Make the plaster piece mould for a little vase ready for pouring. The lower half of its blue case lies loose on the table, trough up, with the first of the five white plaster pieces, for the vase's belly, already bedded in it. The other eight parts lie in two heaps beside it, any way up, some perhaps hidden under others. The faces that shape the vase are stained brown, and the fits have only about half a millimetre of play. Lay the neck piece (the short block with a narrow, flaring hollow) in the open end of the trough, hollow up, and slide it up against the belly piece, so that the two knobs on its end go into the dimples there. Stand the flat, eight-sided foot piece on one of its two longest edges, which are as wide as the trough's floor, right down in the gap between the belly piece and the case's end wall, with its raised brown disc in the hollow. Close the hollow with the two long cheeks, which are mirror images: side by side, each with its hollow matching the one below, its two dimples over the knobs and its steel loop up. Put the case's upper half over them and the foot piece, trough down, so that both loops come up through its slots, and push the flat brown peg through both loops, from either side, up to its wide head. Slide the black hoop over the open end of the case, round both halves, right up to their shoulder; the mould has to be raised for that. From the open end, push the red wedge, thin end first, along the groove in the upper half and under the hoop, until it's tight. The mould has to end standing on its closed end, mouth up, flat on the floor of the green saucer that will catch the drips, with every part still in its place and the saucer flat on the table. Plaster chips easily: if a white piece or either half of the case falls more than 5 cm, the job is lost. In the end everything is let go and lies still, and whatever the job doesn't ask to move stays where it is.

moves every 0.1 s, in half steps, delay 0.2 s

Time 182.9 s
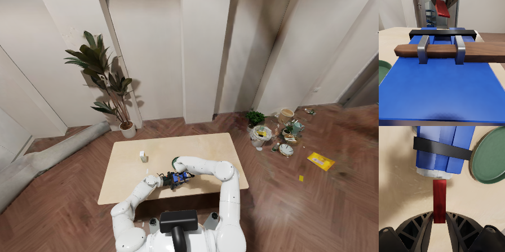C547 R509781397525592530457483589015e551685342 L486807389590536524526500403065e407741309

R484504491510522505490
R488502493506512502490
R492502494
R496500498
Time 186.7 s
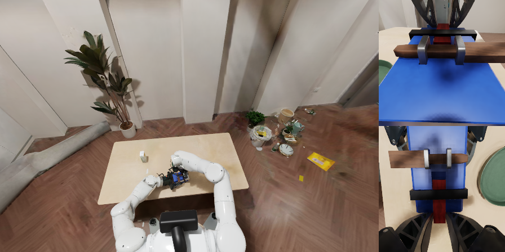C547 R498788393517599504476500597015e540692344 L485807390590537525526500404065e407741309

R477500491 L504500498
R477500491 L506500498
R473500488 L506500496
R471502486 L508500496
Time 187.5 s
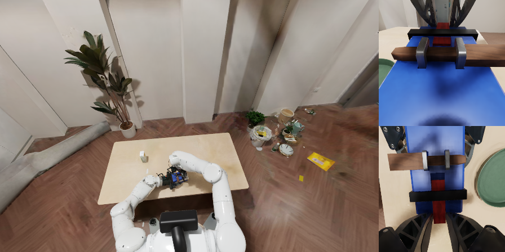C547 R496788393518598505477499597015e537693344 L484807390590537525527500404065e407741309

R500500500 L514500493
L512500493
R496500498 L512500493
R496500498 L512500493
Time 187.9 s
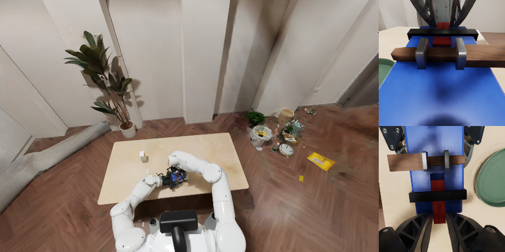C547 R495788393518598505477499597015e537693343 L484807390589537525527500404065e407741309

R496500498500498502514 L512500493
R496500498500498502512 L512500493
R496500498500498500509 L510502493
R496500498 L504502496
R496500498 L504502496
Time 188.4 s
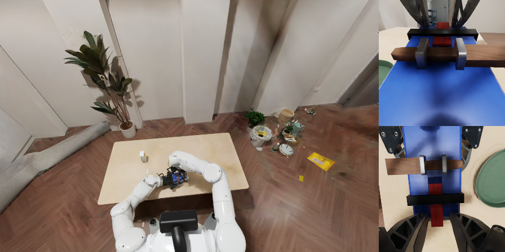C547 R495788393518598506477498597026e537693343 L485807390590537525526500404065e407741309

L504502496
R492478498 L504502496
R488454495498500502500 L504502496
R490458497495500516540 L504502498
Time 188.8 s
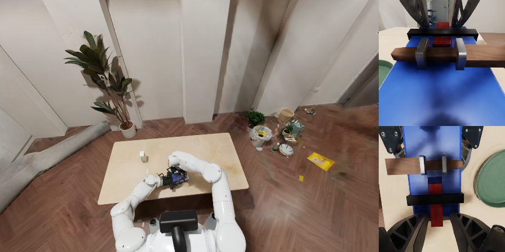C547 R495787393518598505477499597026e538692343 L486807390590536525526500404065e407741309

R500474504494500528540 L498504498
R514496507492500532540 L496504500
R516510507490500533521 L496504500
R516522503490500533509
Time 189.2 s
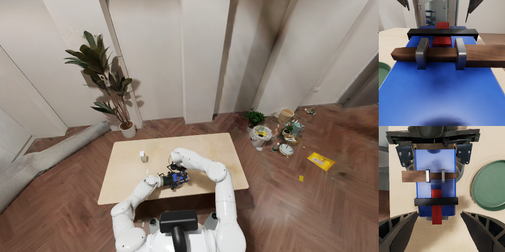C547 R493781393499600500475500597074e547691343 L486807389590536524526500403065e407741309

R518524503490502533500
R516522501490502531500
R516522503490502531500
R516522503490500529500
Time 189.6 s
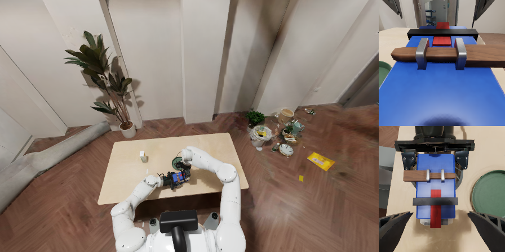C547 R494785393478597494474500597079e557695342 L486807389590536524526500403065e407741309

R518520505492502526500
R514518503495502520500
R512516503495502520500
R512516503493502522500
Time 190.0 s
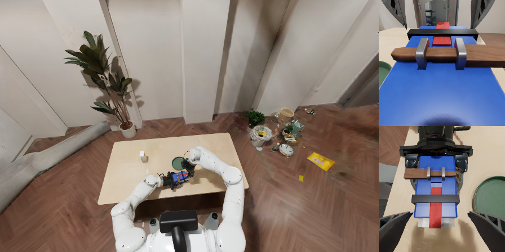C547 R495788393460591488473500596079e563701340 L486807389590536524526500403065e407741309

R514516503493502522500
R512512503495502512500
R510508501
R504502500
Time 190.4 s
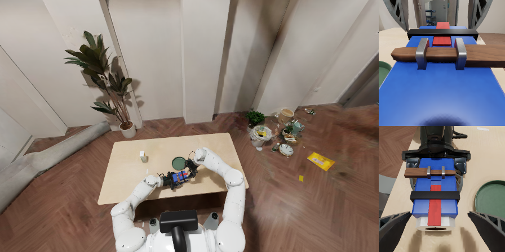C547 R497790394448584485473501596079e565706339 L486807389590536524526500403065e407741309

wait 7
R502514496502500498500
R502526492502502496500
R503528488
R498524492
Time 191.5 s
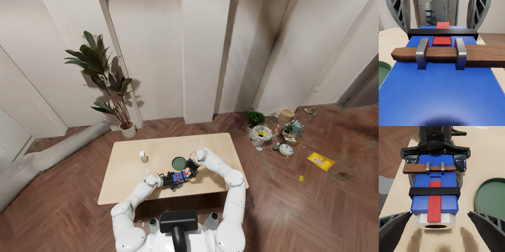C547 R497792393448584486474500597079e565707339 L486807389590536524526500403065e407741309

R496520496
R494518496
R496514498
R496514498
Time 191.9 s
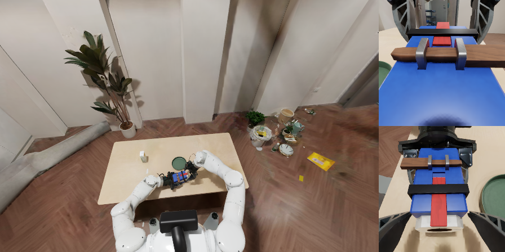C547 R496796392449585486474500597079e565709339 L486807389590536524526500403065e407741309

R494514500
R496514498
R498508500
R502504500
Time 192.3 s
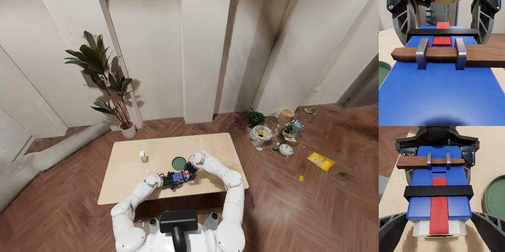C547 R495798392449585486474500597079e564710339 L486807389590536524526500403065e407741309

hold
hold
R502502500500500498460
R500502500500500498460
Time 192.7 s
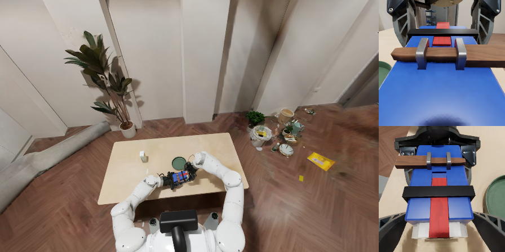C547 R495798391449585486474500597073e564710339 L486807389590536524526500403065e407741309

R500500500500500498460
R500500500500500500460
R500500500500500500460
R500500500500500500460
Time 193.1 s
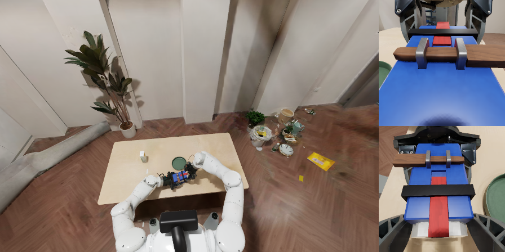C547 R495799392449585486475500597060e564710339 L486807389590536524526500403065e407741309

hold
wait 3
L500500500500500500516
L500500500500500500516
L500500500500500500514
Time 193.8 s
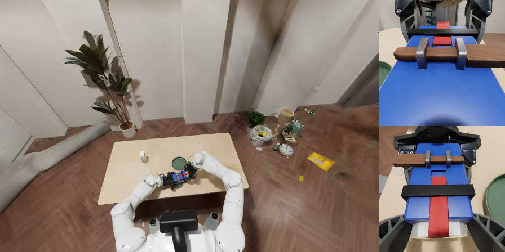C547 R495799392449585486475500597060e564710339 L486807390590536524526500403072e407741309

hold
hold
hold
hold
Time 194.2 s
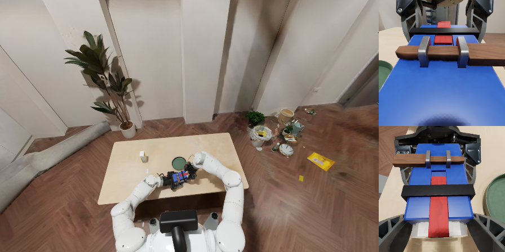C547 R495799392449585486475500597060e564710339 L486807390590536524526500404079e406741309

L478490493
L457480487
L437476484
L437472482
L449478485
R494492498503500488490 L453472487
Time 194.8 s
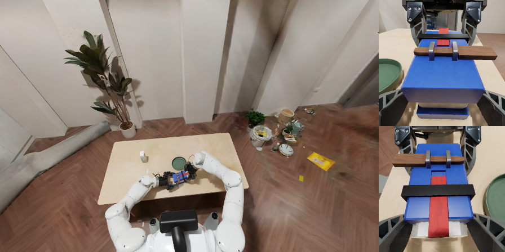C547 R495799392449585486475500597060e563709339 L475802387590536524526500403079e400738305

R488484497507500476490 L451462485
R484478497507498476490 L449460487
R482478497507496476490 L453456487
R480478499508494474490 L451450487
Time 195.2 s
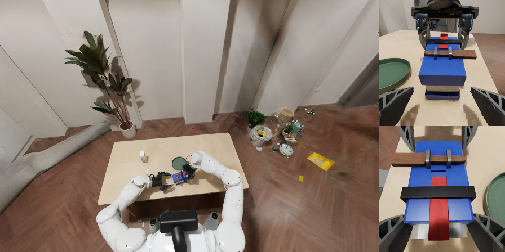C547 R494797391460591489475501597060e561706340 L465796384590536524526500403079e392733300

R480478499509494477490 L450450491
R476478499510490473490 L472470496e485492481
R470476498512486469490 L492488500e498504492
R466474500512482467490
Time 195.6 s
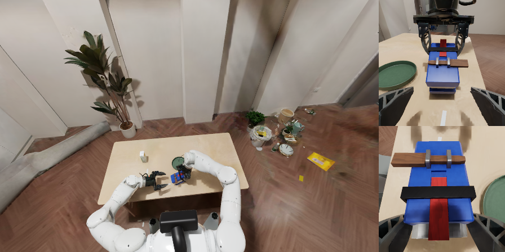C547 R491793391478597494472500596060e553700342 L457788382590537524526500403079e387729296

R466474500512482467490
R466472504514480469490
R465470508516476473490
R469468520515472477490
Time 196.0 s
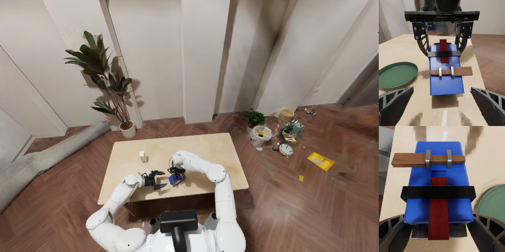C547 R485789390505600502458501591060e537694343 L457787382590536524526500403079e386729295

R472466528515470479490
R478468535515468481490
R478468537515468483490
R482470541515468483490
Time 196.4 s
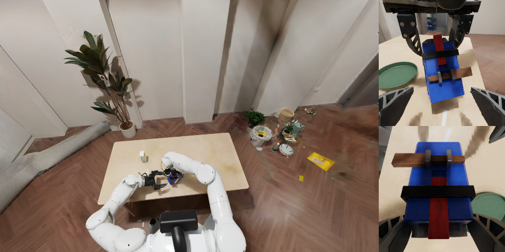C547 R481784394517598512441500581060e527691342 L457787382590536524526500403079e386729295

R483470543517468485490
R485474545517468485490
R487474547519468487490
R489480547521468489490e496498498
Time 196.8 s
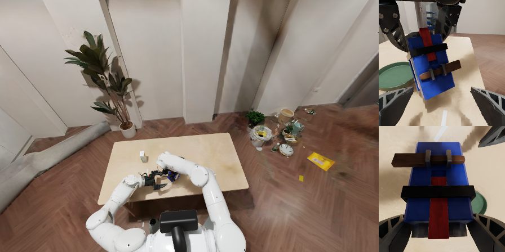C547 R477779403524593529422501563060e520690340 L457787382590536524526500403079e386729295

R493484548519468489490e502500500
R494492542517468491490
R498494542519468491490
R502494542521468491490
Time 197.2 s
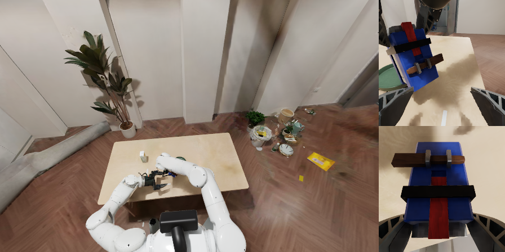C547 R475778412521586546409500542060e519689340 L457787382590536524526500403079e386729295

R505494544523468491490
R508496539520468493490
R510496537520468495490e535494510
R514494539520468497490e541494510
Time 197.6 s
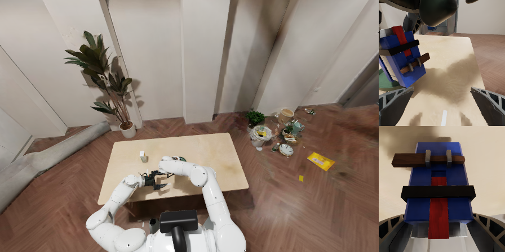C547 R475778418514579560402500522060e522688340 L457787382590536524526500403079e386729295

R514498533516472499490
R513498521510482499490
R511492521508482500490
R507490520506480502490
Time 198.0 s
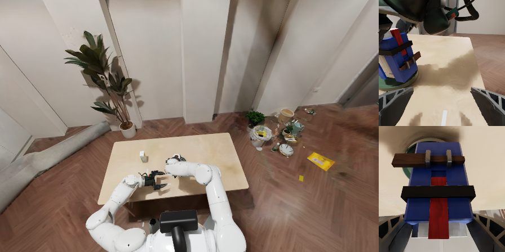C547 R477779424502572569400501502060e528687342 L457787382590536524526500403079e386729295

R513490521506482500490
R511490519506486500490
R511490517506480500490
R511490517508474500490
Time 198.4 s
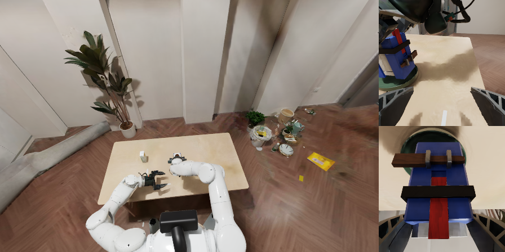C547 R478779426492570571401500488060e533685342 L457787382590536524526500403079e386729295

R515490517508478500490
R511490513504490502490
R503490510
R500488508
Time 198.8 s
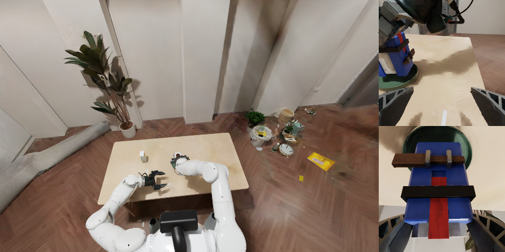C547 R480779428481568571404501474060e536684342 L457787382590536524526500403079e386729295

R498488508
R500490508
R500490508
R500490508
R498492506
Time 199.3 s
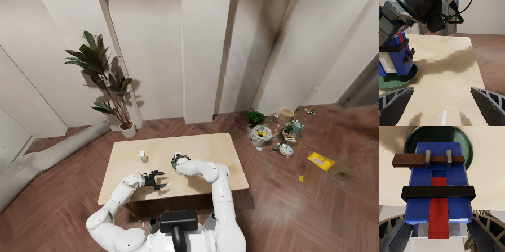C547 R480779428481568571404500474060e537684343 L457787382590536524526500403079e386729295

R498496502
hold
hold
hold
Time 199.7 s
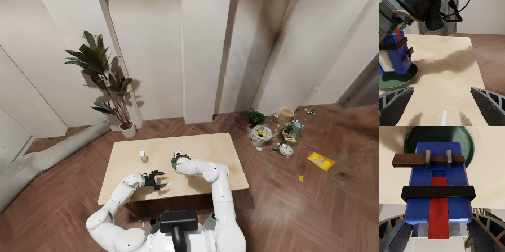C547 R480778429481567571403500474060e537684343 L457787382590536524526500403079e386729295

hold
R500506500
R500512498502500500490
R500516498
R502520496502500498490
R502520498
R502520498
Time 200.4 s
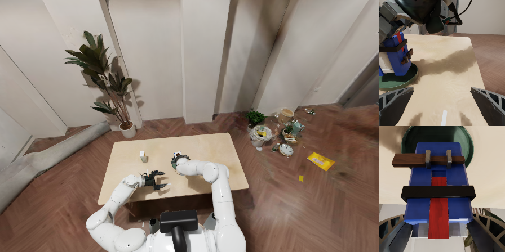C547 R479780429480566572404500474060e537685343 L457787382590536524526500403079e386729295

R502520498502500500490
R504520498
R504520498
R502518498502500500490
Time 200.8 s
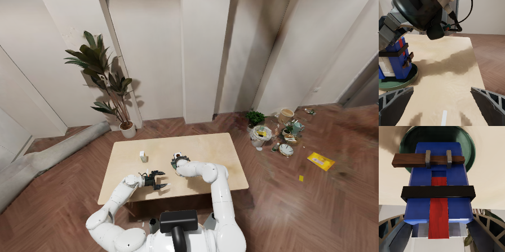C547 R480783428480565573404501474060e536688343 L457787382590536524526500403079e386729295

R502514500
R502516498
R502512500
R502512500
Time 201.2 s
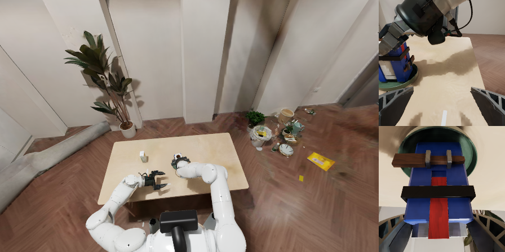C547 R480786428480564574404500474060e536690343 L457787382590536524526500403079e386729295

R502508500
R502506500
R502504500
R502504500
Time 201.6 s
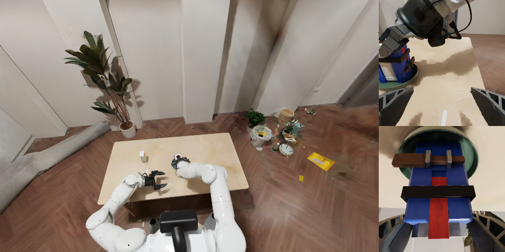C547 R480786428480564574404501474060e535691343 L457787382590536524526500403079e386729295

R502504498
R502504498
R502504498
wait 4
R500502498498500498521
R500502498498500498521
R500502500500500500517
hold
hold
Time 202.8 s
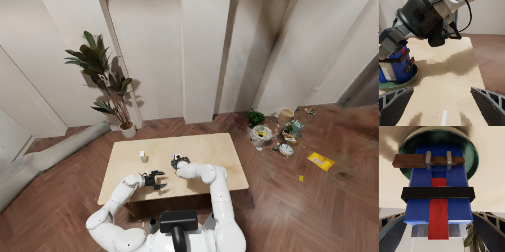C547 R480786428480564574404501474079e535690343 L457787382590536524526500403079e386729295

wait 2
R505486484
R508474468
R511460457
R511452453
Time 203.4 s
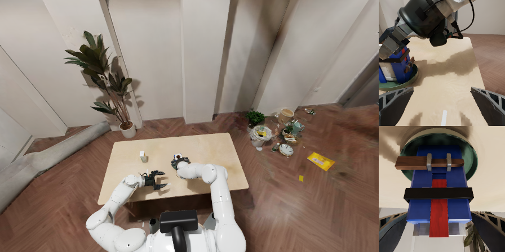C547 R481785425481565574404501474079e537687343 L457787382590536524526500403079e386729295

R511450453
R511450455
R506468472
R500484492
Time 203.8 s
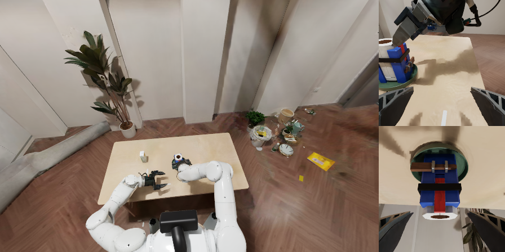C547 R483777416481565574404501474079e541678341 L457787382590536524526500403079e386729295

R500494500
hold
hold
hold
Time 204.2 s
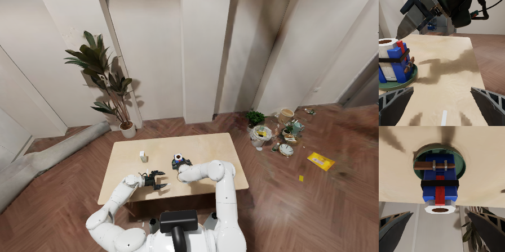C547 R484775415480564574404501473079e542675341 L457787382590536524526500403079e386729295

hold
hold
hold
hold
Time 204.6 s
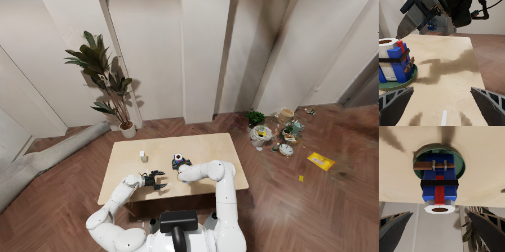C547 R484775415480564574404501473079e542675341 L457787382590536524526500403079e386729295

hold
hold
hold
hold
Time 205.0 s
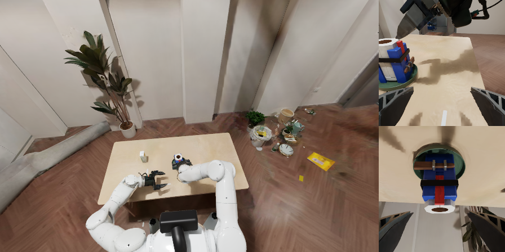C547 R484775415480564574404501474079e542675341 L457787382590536524526500403079e386729295

hold
hold
hold
hold
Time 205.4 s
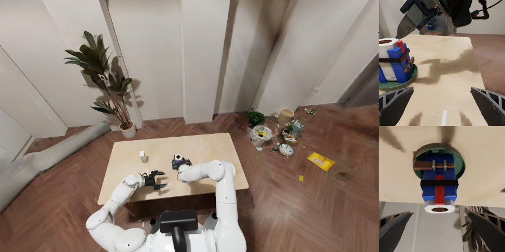C547 R484775415480564574404501474079e542675341 L457787382590536524526500403079e386729295

done
